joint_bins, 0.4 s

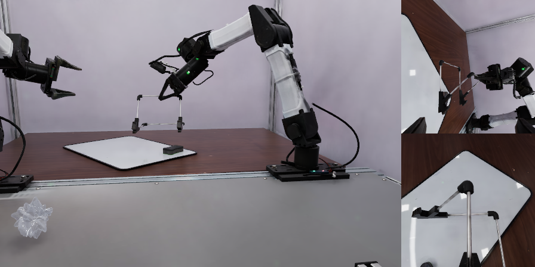R joints 36 112 95 -34 -31 -31, 364 -33 185, 15 73 -66, 98 -20 -1, 4. L joints 0 75 45 4 59 -53, 336 253 240, 46 -86 -22, -11 -30 95, 82. Camera -802 14 270, 97 -15 -18, -15 -99 0

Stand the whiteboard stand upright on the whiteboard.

139 167 182 108 121 119 0 128 128 128 128 128 128 228
